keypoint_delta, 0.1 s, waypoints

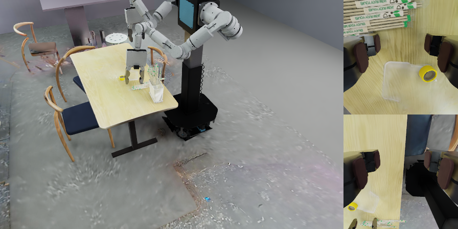R -322 1017 2156, 1 100 0, 89 -1 46, 101. L -308 1156 1662, -16 98 -5, -95 -17 -26, 102. Camera 1186, 0 67 74, 100 0 0

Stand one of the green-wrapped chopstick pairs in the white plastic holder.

L505498504502501500502499500
